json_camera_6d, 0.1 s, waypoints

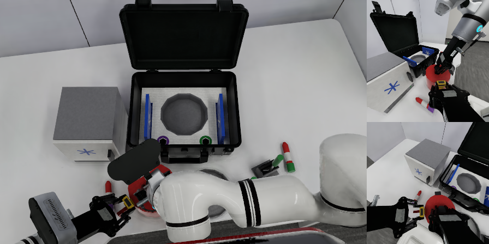R -73 143 733, -23 8 97, 82 -52 24, 28. L -132 188 718, 65 -21 73, 61 72 -33, 29. Camera 827, 0 -42 -91
{"right": {"position": [-0.073, 0.143, 0.733], "rotation": [-0.524, -0.850, -0.057, 0.819, -0.521, 0.241], "gripper": 0.028}, "left": {"position": [-0.132, 0.188, 0.718], "rotation": [0.452, -0.664, -0.596, 0.612, 0.717, -0.334], "gripper": 0.029}}

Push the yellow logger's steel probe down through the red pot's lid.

{"right": {"position": [-0.074, 0.143, 0.732], "rotation": [-0.529, -0.847, -0.054, 0.816, -0.525, 0.243], "gripper": 0.000}, "left": {"position": [-0.133, 0.189, 0.719], "rotation": [0.455, -0.662, -0.595, 0.610, 0.719, -0.334], "gripper": 0.050}}
